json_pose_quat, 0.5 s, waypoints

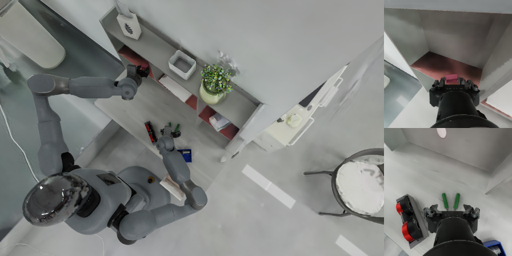R 509 27 42, 44 25 -86, 49 -87 -1, 90. L 660 326 364, 67 37 -65, 48 -88 -1, 43. Camera 288 -314 1611, 20 15 -97, 62 -79 0
{"right": {"position": [0.509, 0.027, 0.042], "rotation": [0.070, -0.934, -0.242, -0.252], "gripper": 0.090}, "left": {"position": [0.660, 0.326, 0.364], "rotation": [0.106, -0.881, -0.222, -0.405], "gripper": 0.043}}

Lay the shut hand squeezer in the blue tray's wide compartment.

{"right": {"position": [0.525, 0.032, 0.014], "rotation": [0.065, -0.933, -0.248, -0.251], "gripper": 0.086}, "left": {"position": [0.605, 0.324, 0.386], "rotation": [0.101, -0.880, -0.220, -0.408], "gripper": 0.000}}
